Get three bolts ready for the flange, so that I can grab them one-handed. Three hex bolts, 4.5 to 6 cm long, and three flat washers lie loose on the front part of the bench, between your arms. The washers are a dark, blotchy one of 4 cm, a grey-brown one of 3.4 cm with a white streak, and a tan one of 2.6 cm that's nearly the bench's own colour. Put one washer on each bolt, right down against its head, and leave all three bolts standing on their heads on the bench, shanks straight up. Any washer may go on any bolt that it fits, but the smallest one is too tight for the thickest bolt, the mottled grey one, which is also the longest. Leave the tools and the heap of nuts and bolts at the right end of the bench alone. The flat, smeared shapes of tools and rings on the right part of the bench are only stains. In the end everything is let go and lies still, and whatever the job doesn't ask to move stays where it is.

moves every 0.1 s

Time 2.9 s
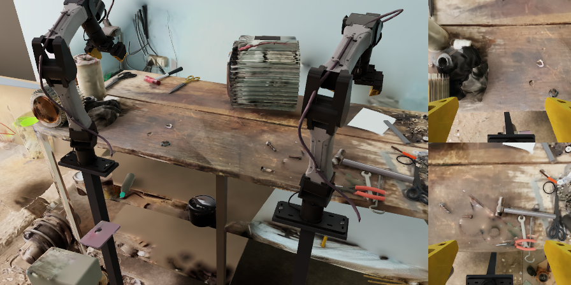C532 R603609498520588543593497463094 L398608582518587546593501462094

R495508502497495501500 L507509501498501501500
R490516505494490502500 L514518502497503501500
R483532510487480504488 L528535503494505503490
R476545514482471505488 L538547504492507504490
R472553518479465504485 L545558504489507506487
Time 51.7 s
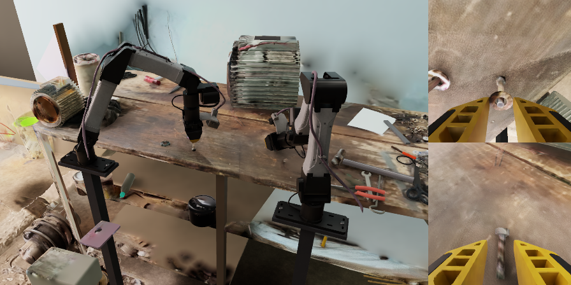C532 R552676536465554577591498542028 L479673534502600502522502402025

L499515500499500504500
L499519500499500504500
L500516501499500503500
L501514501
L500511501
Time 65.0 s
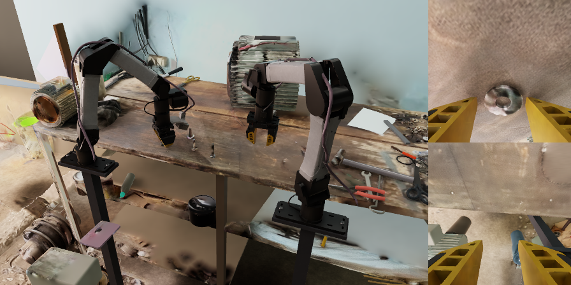C532 R536653496498600500596501471038 L449684547499600502545502411052

R504507500500499497500
R503505500
R502504500
R501503500
R500502500
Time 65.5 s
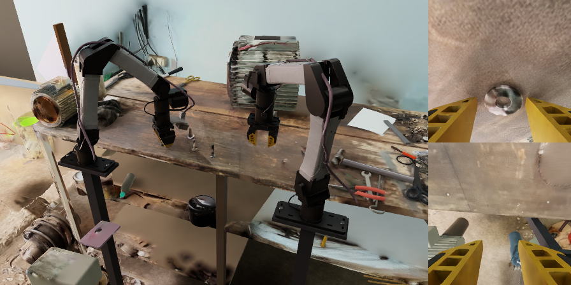C532 R537655496501600501596499472038 L449684547499600502545502411052

hold
hold
hold
L501501499500500500482
L501501499500500500482
L499500501501500501491
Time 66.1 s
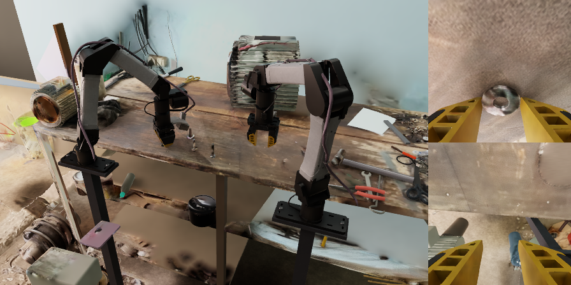C532 R537655496501600501596499472038 L450684546500600501545501411040

L498500503501499501495
L499500503501499501495
L499500503501500500495
L500490503501499500505
L501480502
L519466495502503498500
L542454490503507494500
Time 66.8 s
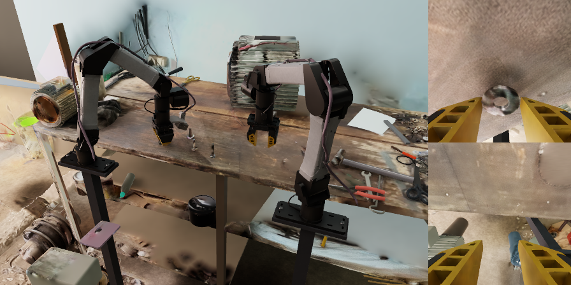C532 R537655496501600500596499472038 L450679544495600499542501409040

L564452480504511492500
L572459474503513492500
L574465470503513494500
L573466469502513494500
L567467472502511493500
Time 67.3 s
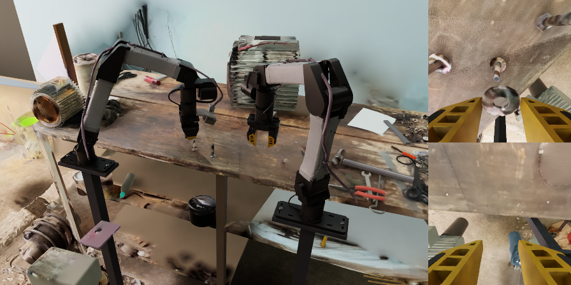C532 R537655496501600500596499472038 L476667532499600501522501403040

L560469476502510493500
L544475483501508494500
L534480488501506494500
L522489493501504495500
L517496495501503494500
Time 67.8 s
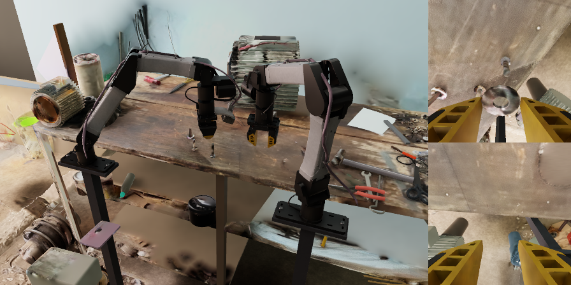C532 R537655496501600500596499472038 L493662524503600502511501401040

L511497497500502495500
L508495499500501496500
L504494500500501497500
L504494500500501497500
L504493500500501497500
L505493500500501497500
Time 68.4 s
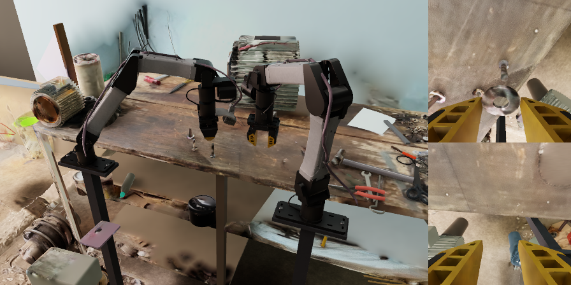C532 R537655496501600500596499472038 L494663523504600502510501401040

L504493500500500497500
L504493500500500497500
L504493500
L503494500
L502494500
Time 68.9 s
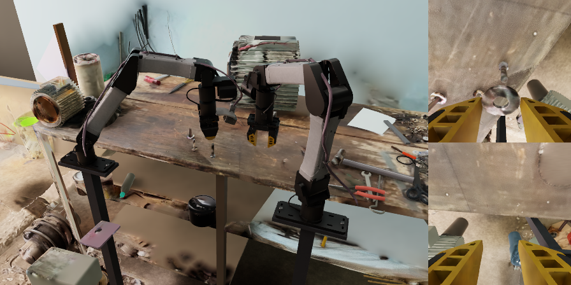C532 R537655496501600500596499472038 L495662523505600502510501401040

L501496500
L501496500
L501496500
L501496500
L500496500
L500497500
L500497500
L500497500
L500497500
L500497500
L500497500
L500498500
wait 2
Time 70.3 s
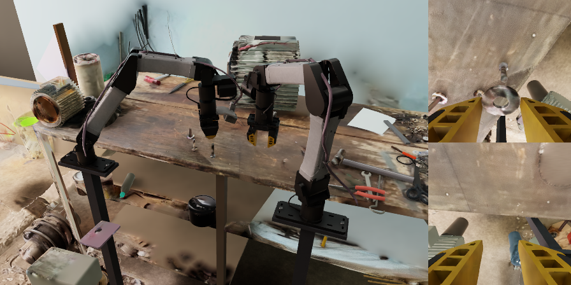C532 R537655496501600500596499472038 L495661523506600502510501401040

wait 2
L504503498500501499500
L509506497500501498500
L509511497
L506516497
L501522497500501504500
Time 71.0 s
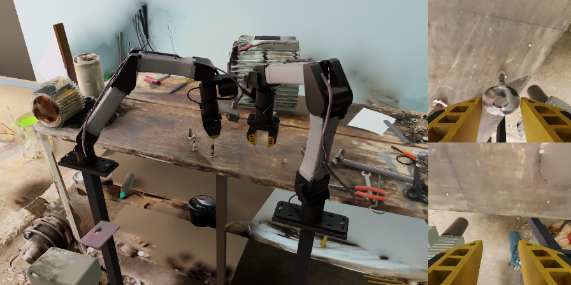C532 R537655496501600500596499472038 L499661523512599502510501400040

L496527498500500507500
L494531498499500509500
L494534499499500510500
L494535499499500510500
L494533499499500509500
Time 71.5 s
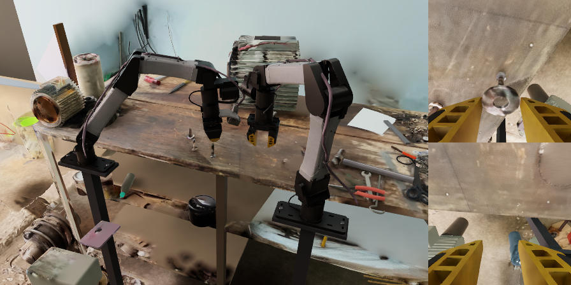C532 R537655496501600500596499472038 L499664523509600502509501400040

L494527499499500508500
L494524499499500507500
L494524499500500507500
L494524499500500507500
L494524500500500507500
L494525499499500507500
L495521499499500506500
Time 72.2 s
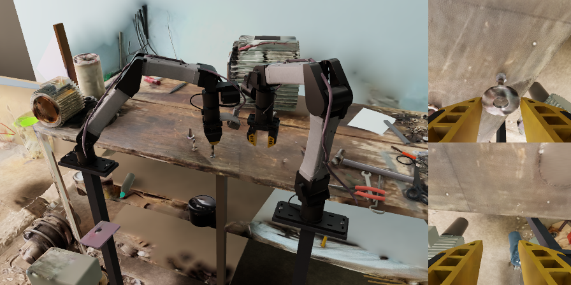C532 R537655496501600500596499472038 L499668523506600502509501400040

L495514499500500505500
L496507499
L497504500
L498503499
L498503499
L498503500
L498503500
L498503500
L498503500
L499503500
L499503500
L499503500
L499503500
L499503500
L499503500
L499502500
L499502500
L499502500
L499498500500500500500
L500494500500500499500
L500489500500500498500
L500484500500500496500
L492470506500499497500
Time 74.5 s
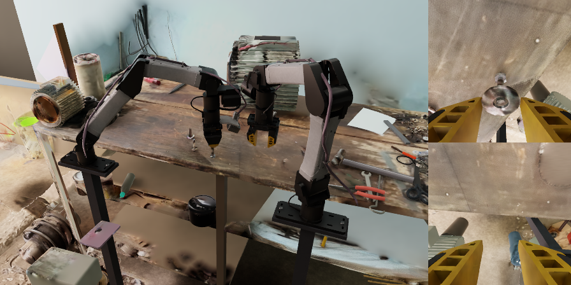C532 R537655496501600500596499472038 L498669522503600502509502400040

L484457511500497498500
L489458511501497496500
L502458509501498490500
L511463507502499486500
L515468503502500486500
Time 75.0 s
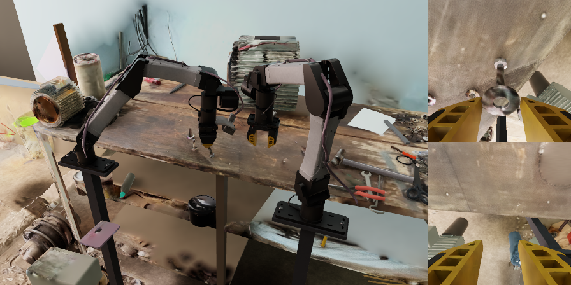C532 R537655496501600500596499472038 L492669522495600501509502400040

L513469503501500487500
L510469505501499488500
L508469506501499489500
L508468506501499489500
L509467506501499489500
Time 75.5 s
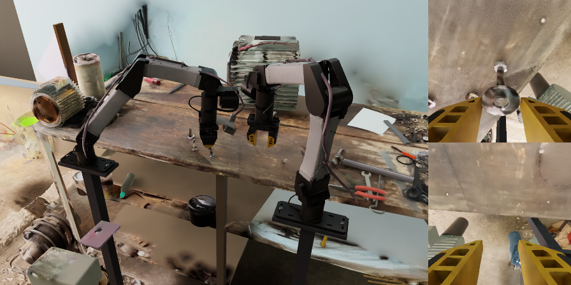C532 R537655496501600500596499472038 L493670522496600501509502400040

L509467506501499489500
L508468504501499489500
L506473503501500491500
L503482502501500495500
L500494502
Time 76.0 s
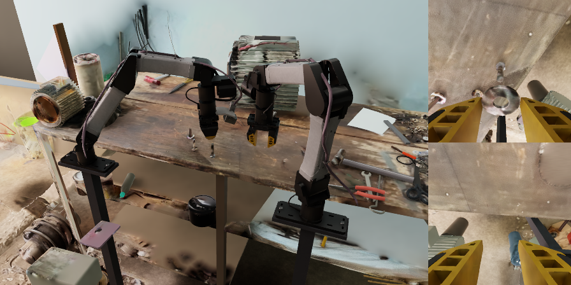C532 R537655496501600500596499472038 L495661522506600502509502400040

L500502502
L500502502
L500502502
L500502502
L500502501
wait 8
L505504498500500499500
L509506496500501497500
L510511496
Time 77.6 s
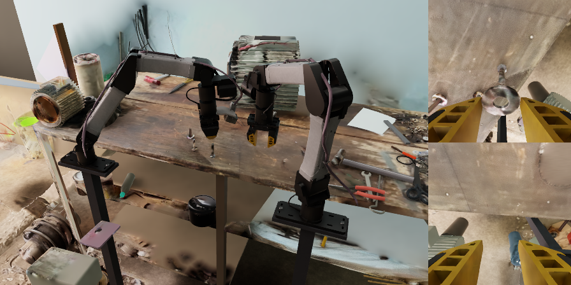C532 R537655496501600500596499472038 L496661523507600503509502400040

L508516496500501500500
L501521497500501504500
L499523497500501505500
L499519497500501504500
L499516497500500504500
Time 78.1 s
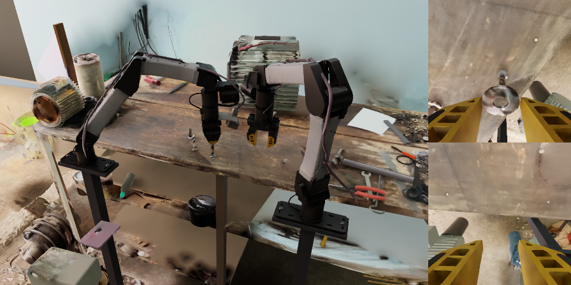C532 R537655496501600500596499472038 L497667523505600503509502400040

L499515497500500503500
L500514498
L500509498
L500508497
L499507497
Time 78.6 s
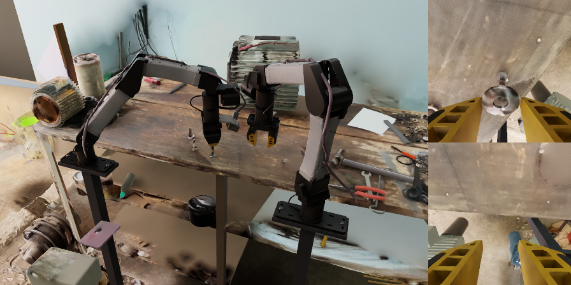C532 R537655496501600500596499472038 L498669523504600503509502400040

L498507497
L498507497
L498508497
L497508497
L497506497
L498504497
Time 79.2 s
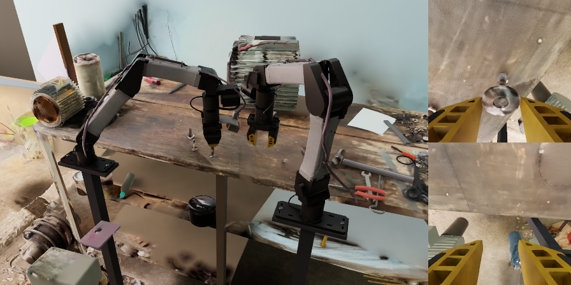C532 R537655496501600500596499472038 L498669523504600503509503400040

L498504498
L498504498
L498504498
L498504498
L498504498
L498504498
L498504498
L498504498
L498504498
L498499499
L498494500500500499500
L499489499
L498485499500500497500
L491471504499498498500
L484457508498496499500
L488458508498497498500
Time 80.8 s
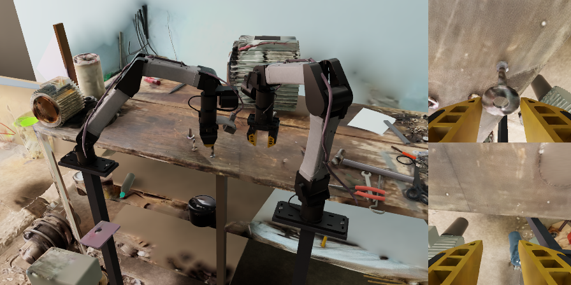C532 R537655496501600500596499472038 L493669522498600503508503400040

L502459507499497492500
L512466504500498488500
L514474501500499488500
L512475501499499489500
L508475502499499491500
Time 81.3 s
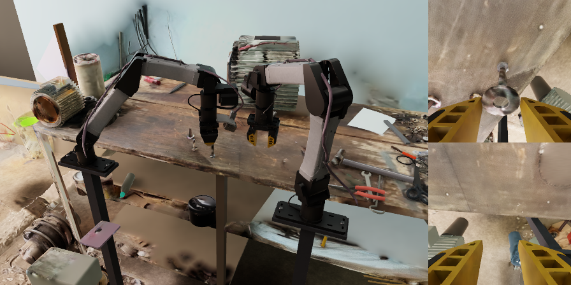C532 R537655496501600500596499472038 L494668523500600503508503400040

L504474503499499493500
L505474503499499493500
L505474503499499493500
L505474503499499493500
L505475502499499493500
L505480501499499494500
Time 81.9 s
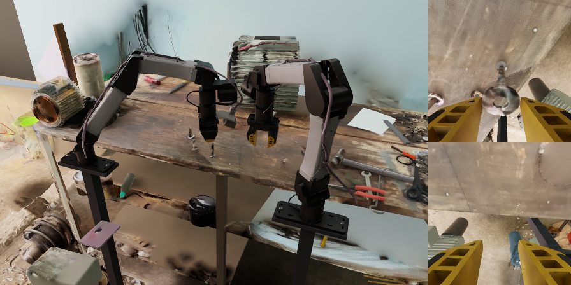C532 R537655496501600500596499472038 L494664522503600503508502400040

L504488501500499496500
L502496502
L500501502
L500501502
L500502502
L500502501
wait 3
L504504499500501499500
L508506497500501498500
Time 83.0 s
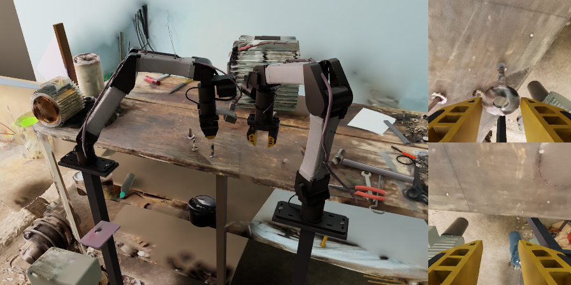C532 R537655496501600500596499472038 L496661523507600503509502400040

L509511497
L507517497500501501500
L503522496500501504500
L501527496500501506500
L500529497500501506500
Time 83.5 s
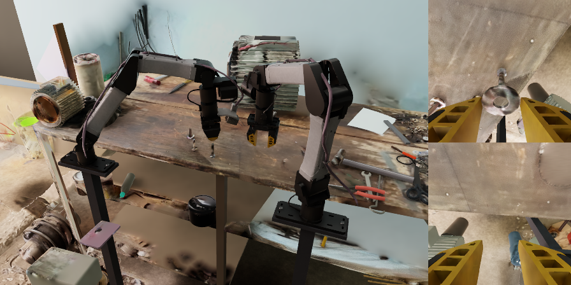C532 R537655496501600500596499472038 L497663523508600503510502400040

L500527498500501506500
L500524497500501505500
L500523497500501505500
L500520497500501504500
L500517497500501503500
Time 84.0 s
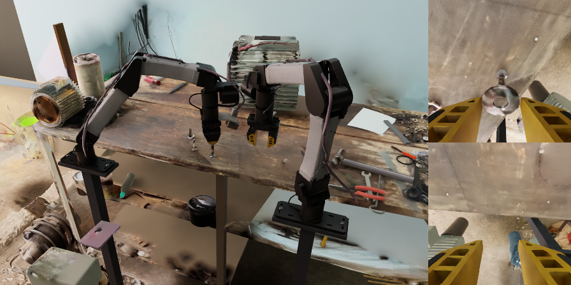C532 R537655496501600500596499472038 L497667523505600502510502400040

L500516498500501503500
L500516497500501503500
L499515497500501503500
L499515497500501503500
L498514498500501503500
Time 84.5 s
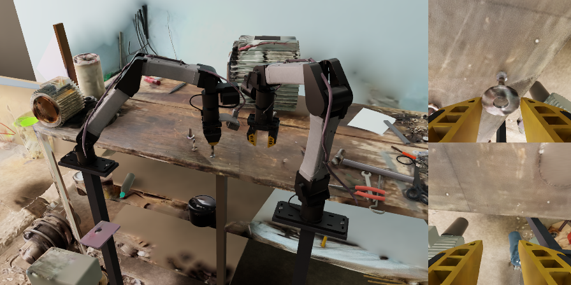C532 R537655496501600500596499472038 L498668523505600502510502400040

L498511499500500503500
L497507499
L498504498
L498502499
L498502499
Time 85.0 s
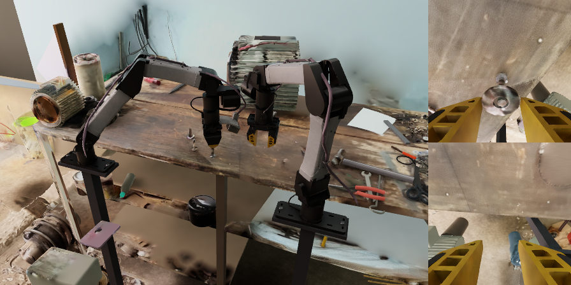C532 R537655496501600500596499472038 L498670523503600502510502400040

L498501498
hold
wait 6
L500505501500500501500
L500511501
L500518501500500503500
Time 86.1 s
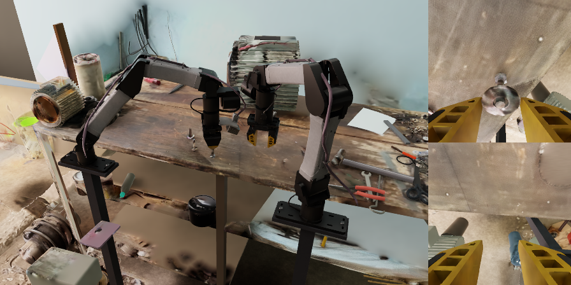C532 R537655496501600500596499472038 L497672522502600502510502400040

L500525501500500505500
L501525501500500505500
L502522501500500503500
L505513500
L504509500
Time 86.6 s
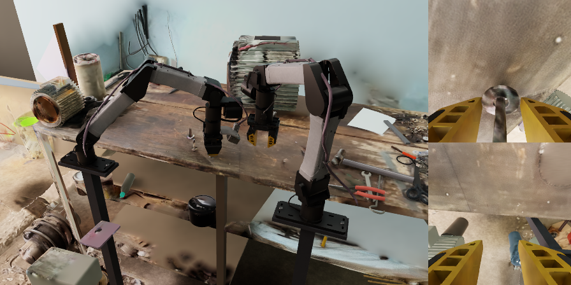C532 R537655496501600500596499472038 L497680522498600502510502400040

L502507500
L500507500
L500506501500500502514
L500505501500500502513
L501504501500500501507
